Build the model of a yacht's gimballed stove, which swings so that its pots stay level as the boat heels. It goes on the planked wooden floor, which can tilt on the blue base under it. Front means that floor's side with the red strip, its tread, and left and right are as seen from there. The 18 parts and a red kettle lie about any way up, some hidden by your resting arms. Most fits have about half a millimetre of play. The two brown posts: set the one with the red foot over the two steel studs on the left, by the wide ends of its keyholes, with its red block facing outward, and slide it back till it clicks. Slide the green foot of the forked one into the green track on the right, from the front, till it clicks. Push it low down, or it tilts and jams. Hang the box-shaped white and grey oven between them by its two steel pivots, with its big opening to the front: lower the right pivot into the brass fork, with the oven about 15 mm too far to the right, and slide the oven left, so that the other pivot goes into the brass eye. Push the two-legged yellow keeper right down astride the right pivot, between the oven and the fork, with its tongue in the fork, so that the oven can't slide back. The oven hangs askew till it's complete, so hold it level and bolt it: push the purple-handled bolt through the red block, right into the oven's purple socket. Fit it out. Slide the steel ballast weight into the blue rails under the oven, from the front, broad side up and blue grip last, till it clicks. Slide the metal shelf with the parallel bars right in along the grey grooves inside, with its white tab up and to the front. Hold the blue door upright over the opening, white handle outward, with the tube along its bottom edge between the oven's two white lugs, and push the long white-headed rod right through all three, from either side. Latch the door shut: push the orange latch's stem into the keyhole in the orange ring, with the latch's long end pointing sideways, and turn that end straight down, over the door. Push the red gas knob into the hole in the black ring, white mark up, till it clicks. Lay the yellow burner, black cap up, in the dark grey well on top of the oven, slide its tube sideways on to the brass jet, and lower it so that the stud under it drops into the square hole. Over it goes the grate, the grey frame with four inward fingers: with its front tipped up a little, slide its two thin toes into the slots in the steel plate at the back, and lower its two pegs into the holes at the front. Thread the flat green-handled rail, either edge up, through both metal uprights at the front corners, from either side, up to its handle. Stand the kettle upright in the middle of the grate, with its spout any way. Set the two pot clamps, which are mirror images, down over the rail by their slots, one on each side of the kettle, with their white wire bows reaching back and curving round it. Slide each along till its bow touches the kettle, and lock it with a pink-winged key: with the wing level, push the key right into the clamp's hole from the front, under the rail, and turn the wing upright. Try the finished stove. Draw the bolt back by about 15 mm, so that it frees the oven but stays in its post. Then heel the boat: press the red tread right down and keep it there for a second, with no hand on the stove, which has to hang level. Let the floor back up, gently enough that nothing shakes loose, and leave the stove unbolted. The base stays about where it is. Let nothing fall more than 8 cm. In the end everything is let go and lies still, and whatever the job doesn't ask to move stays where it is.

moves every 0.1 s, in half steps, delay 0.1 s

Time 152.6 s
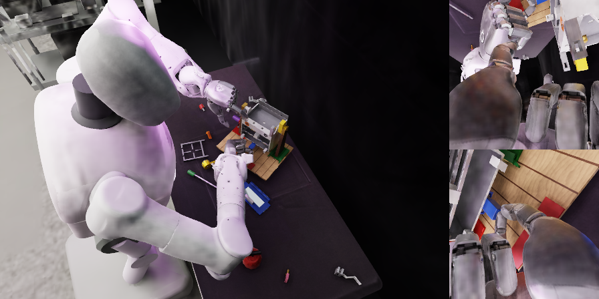C556 R524748422579540546549504413000e498689308 L508709430551582474582444488067e411641488

hold
hold
hold
R491500491
R482500482
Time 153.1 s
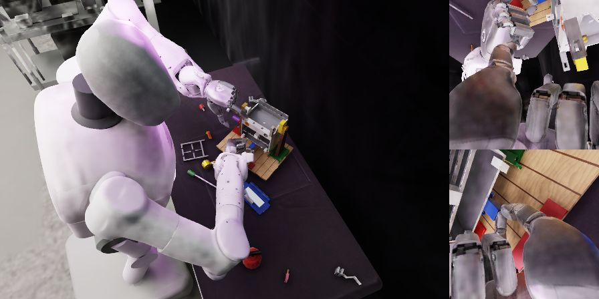C556 R524748422579540546549504413000e496692308 L508709430551582474582444488067e411641488

R482502476e479520470
R482500476e471528467
R489502485
R498502496
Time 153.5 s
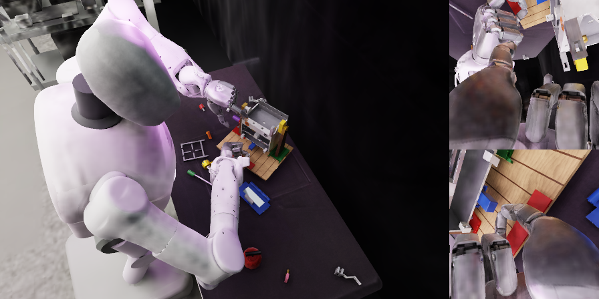C556 R520748418579540546549504413000e493694303 L508709430551582474582444488067e411641488

hold
hold
L484506500506500501500
L466512501510500503500
L436524504517498504492
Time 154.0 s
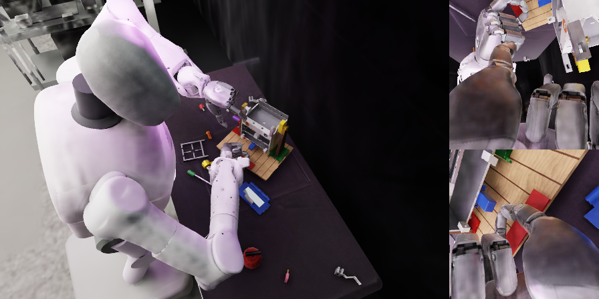C556 R520748417579540546548504413000e492695302 L506710430551583477583446486067e408641488

L412536506525498506492
L409542517529498507500
L414546526533496509500
L436554548539496510500
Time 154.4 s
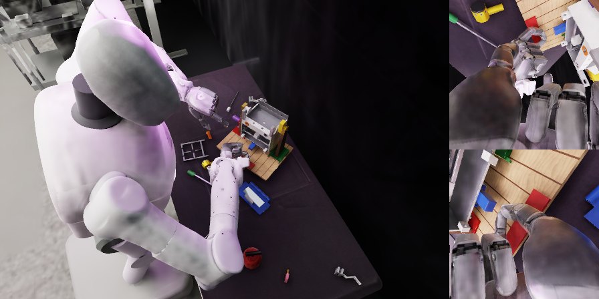C556 R520748417579540546549504413000e492695302 L488718432546588494586454477062e397641490

L454560565541498512500
L475542549529498507484
L491524529517498504484
L496518524512500503478
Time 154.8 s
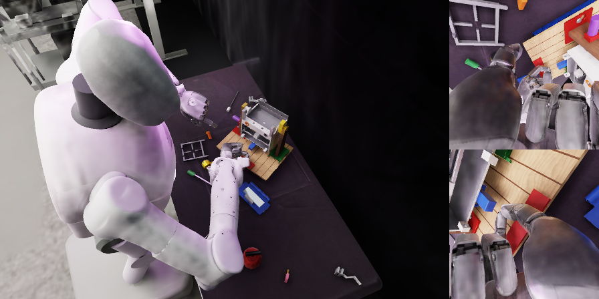C556 R520748417579540546549504413000e492695302 L479728443540590516589466469048e392642490

L496518524512500503485
L499538550525498508495e536484499
L504554578537498510500e560480496
L520552584537500510500
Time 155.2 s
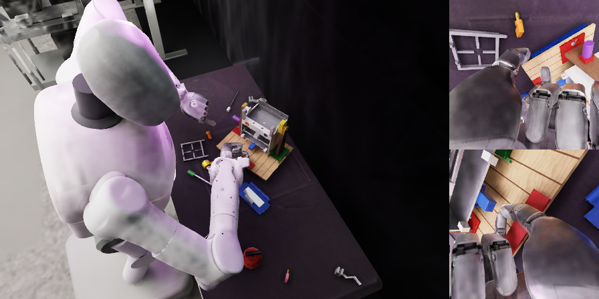C556 R520748417579540546549504413000e492695302 L479735452536588531591475466028e397641490

L530548583535498509500
L544542580529498507500
L554538577525500508500
L559534573523500508500e582502476
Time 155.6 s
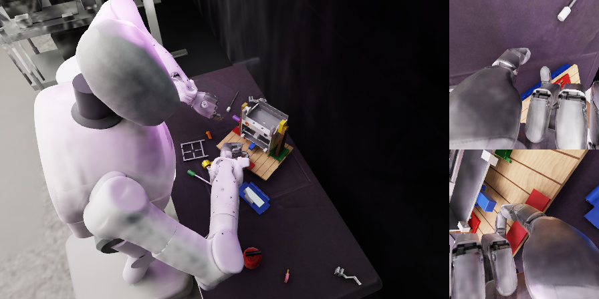C556 R520748417579540546549504413000e492695302 L488746473529579554592491463028e413640487

L563532572521500506500e583504470
L549522552515500505500
L531516531510500503500
L515508515
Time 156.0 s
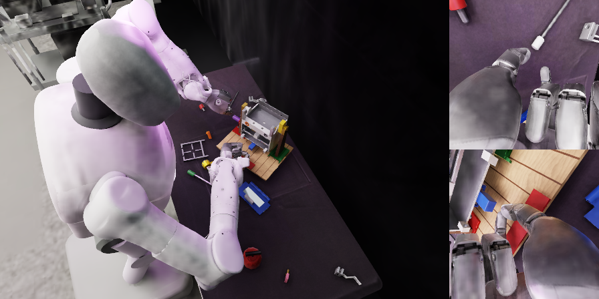C556 R520748417579540546549504413000e492695302 L498750484526574562593498463028e424642483

L502502502
L500500500
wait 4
L505518512
L510536523
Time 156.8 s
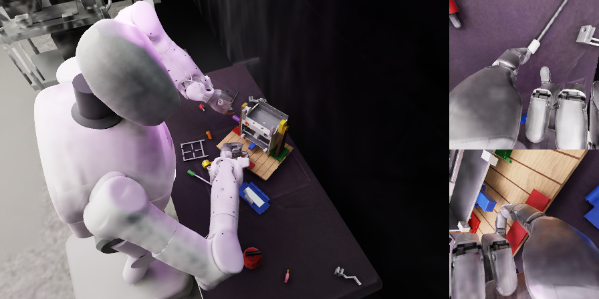C556 R520748417579540546549504413000e492695302 L499751486526573564593499463028e426643482

L508540519498500502493
L508536515498500502493
L505526512500500500495e525512486
L503520508e525506486
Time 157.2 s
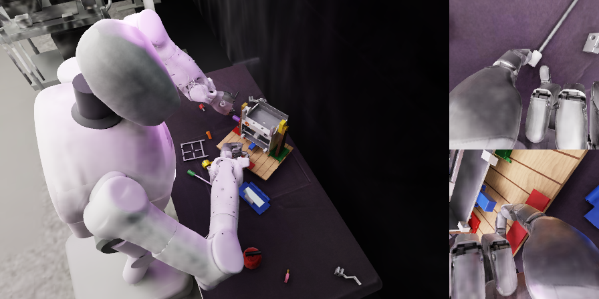C556 R520748417579540546549504413000e492695302 L501759490526573563593500463022e430648481

L504508504
hold
hold
hold
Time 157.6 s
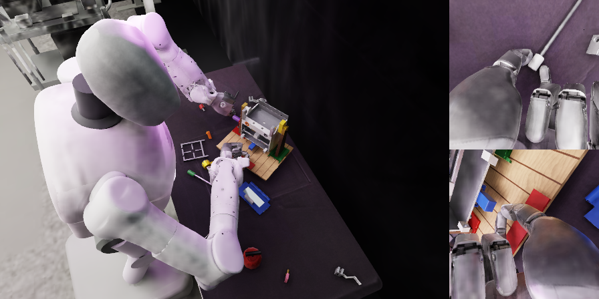C556 R520748417579540546549504413000e492695302 L501761491526573563593500463021e432649479

hold
L500500500500500500480
L500500500500500500480
L500500500500500500493
L500500500500500500493
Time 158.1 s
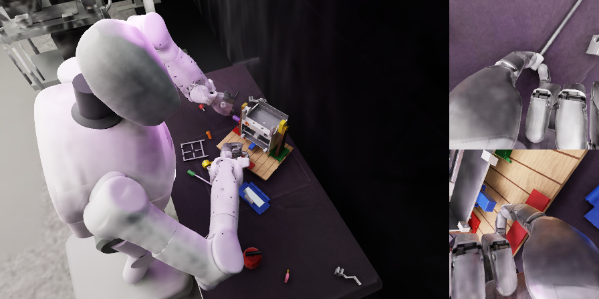C556 R520748417579540546549504413000e492695302 L501761491526573563593500463010e432649479

L500500500500500500493
L500494500
L500490500
L500482500
L498474500
L498464502
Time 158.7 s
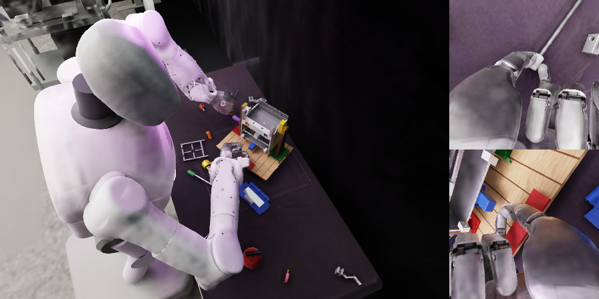C556 R520748417579540546549504413000e492695302 L501758490526573563593499463010e432647480

L500460502
L500476502e502476496
L498494502e508488495
hold
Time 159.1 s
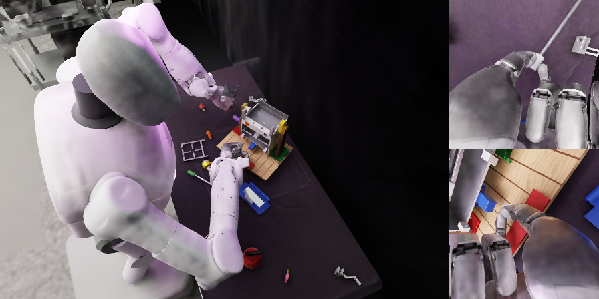C556 R520748417579540546549504413000e492695302 L501752491526573563593500463010e430642480

hold
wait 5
R498492500499494492514 L500494496492494501493
R498486500496490482507 L497488494484486502493
R496474500493480467508 L495476492472470503493
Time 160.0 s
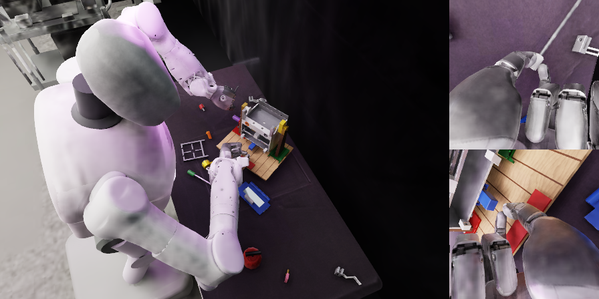C556 R520747418580537548551501414004e493694302 L501751490523576561594499466010e429641481

R494464501489472453505e505488487 L493468489460458502493
R494460499487470449511e507484485 L493464487458454502493
R494462499487470449509 L491464487458454504493
R496460500489468447509 L493464487458456502493
